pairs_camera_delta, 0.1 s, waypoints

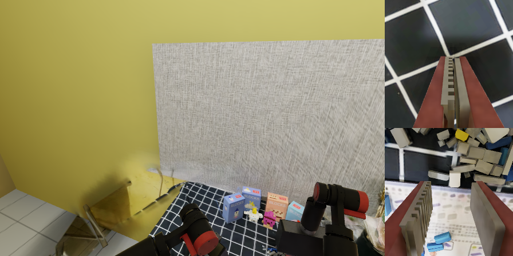R 329 438 584, -1 93 38, 97 9 -21, 25. L 68 439 621, 25 78 58, 68 28 -68, 1. Base. Camera 663, 0 -92 -38

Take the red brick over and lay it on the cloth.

R: position x=-1 y=+0 z=+0 rotation rx=+0.0 ry=-0.2 rz=+0.1 grip=+1 | L: position x=+1 y=+3 z=+1 rotation rx=-0.4 ry=+0.0 rz=-0.3 grip=-1 | base forward=+0 left=+0 turn_left=+0.0
